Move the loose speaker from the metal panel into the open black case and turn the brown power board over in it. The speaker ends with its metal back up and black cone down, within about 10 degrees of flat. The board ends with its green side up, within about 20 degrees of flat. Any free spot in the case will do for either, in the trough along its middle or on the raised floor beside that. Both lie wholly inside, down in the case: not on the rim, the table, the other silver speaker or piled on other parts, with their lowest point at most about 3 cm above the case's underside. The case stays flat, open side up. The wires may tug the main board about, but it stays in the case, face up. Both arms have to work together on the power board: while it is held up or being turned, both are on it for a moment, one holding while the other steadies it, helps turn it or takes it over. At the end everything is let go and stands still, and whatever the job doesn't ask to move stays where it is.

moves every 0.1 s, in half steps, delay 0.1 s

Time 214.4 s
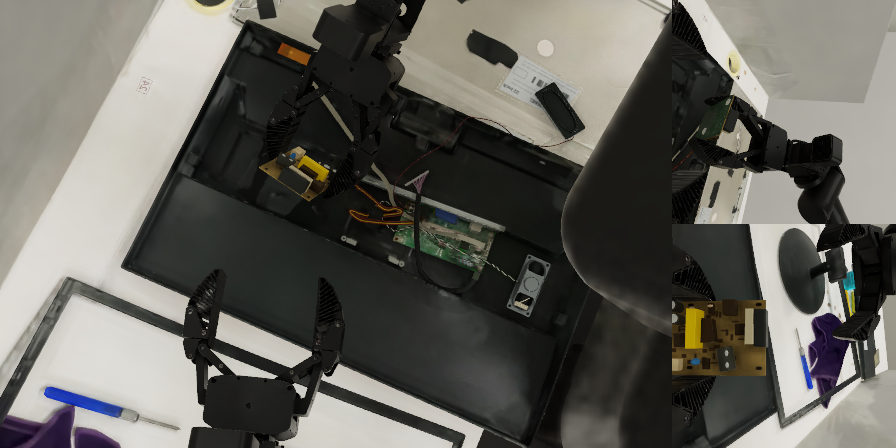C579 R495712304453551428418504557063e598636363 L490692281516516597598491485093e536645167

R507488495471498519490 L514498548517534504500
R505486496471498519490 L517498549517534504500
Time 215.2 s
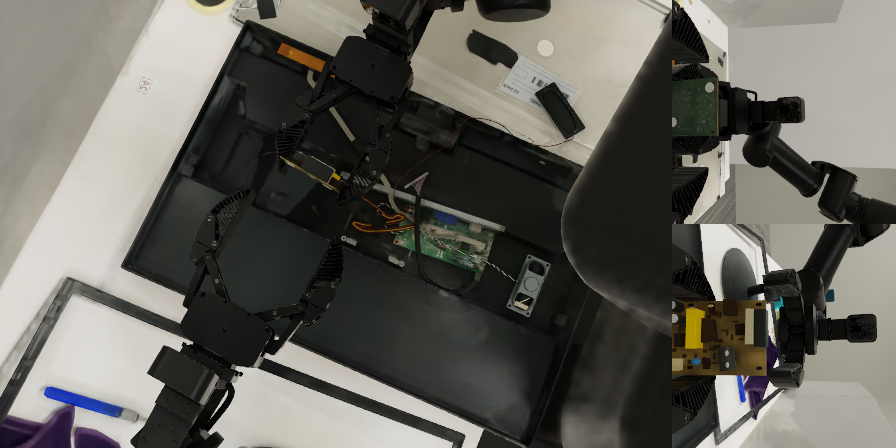C579 R498707300449515415414503552063e593647350 L496692294550500586586500450089e520655189

R499486498482498514490
R498490496481500512490
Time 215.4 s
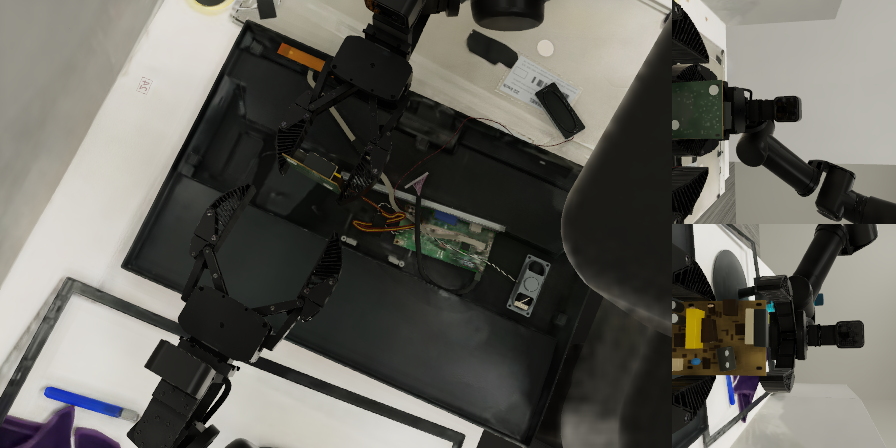C579 R498705300450507414413502550063e590649347 L496692295551500586586500449088e519655190

R497490499483500512490
R497490499484500513490
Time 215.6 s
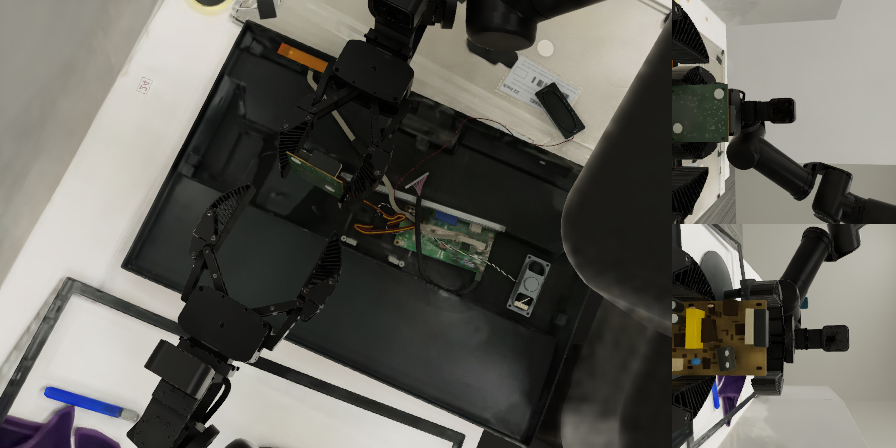C579 R498704299451499413413502549063e586652343 L496692295551500586586500449088e519655191

R497490497482500514490
R495496498488500507490
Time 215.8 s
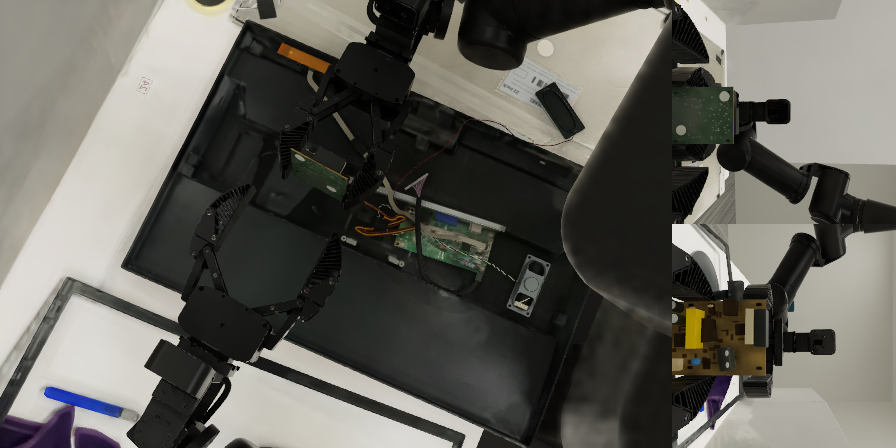C579 R499702298452490413412500548063e581654338 L496692295551500586586500449088e519655191

R493500503
R497500508
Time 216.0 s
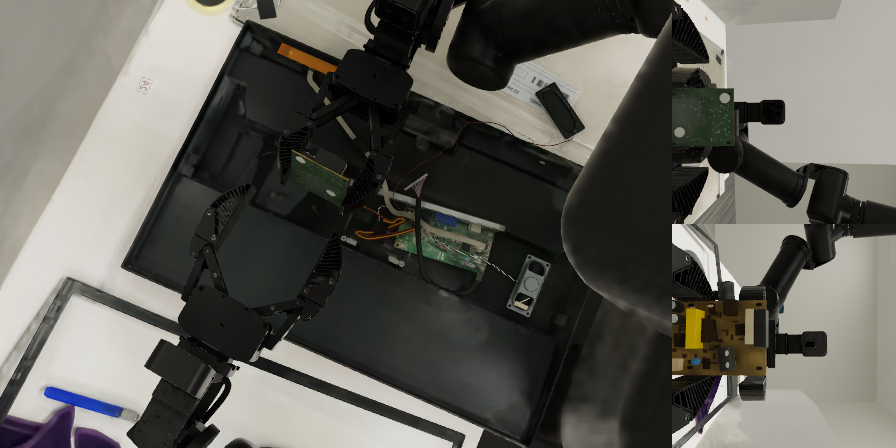C579 R498702298452486413412500548063e577655334 L496692295551500586586500449088e519655191

R498500505
R497500503
